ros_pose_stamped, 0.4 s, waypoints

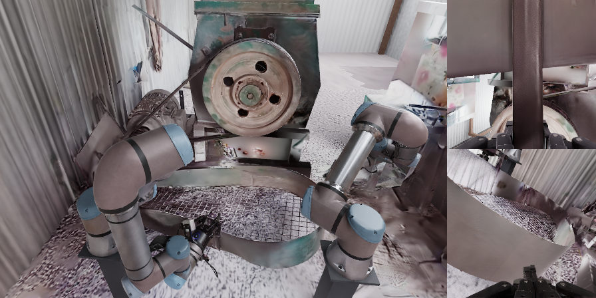R 582 -529 450, -18 90 -39, 82 36 45, 0. L 157 56 520, 94 -34 3, 34 94 -3, 33. Camera -596 -49 1368, 83 8 -55, 9 -100 1
right_pose: {position: {x: 0.5815, y: -0.5294, z: 0.4497}, orientation: {x: -0.348, y: -0.757, z: -0.449, w: 0.324}}
right_gripper: {position: 0.0000}
left_pose: {position: {x: 0.1571, y: 0.0564, z: 0.5202}, orientation: {x: 0.109, y: 0.688, z: -0.134, w: 0.705}}
left_gripper: {position: 0.0329}

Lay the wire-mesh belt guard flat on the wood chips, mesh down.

right_pose: {position: {x: 0.5814, y: -0.5293, z: 0.4496}, orientation: {x: -0.348, y: -0.757, z: -0.448, w: 0.324}}
left_gripper: {position: 0.0658}
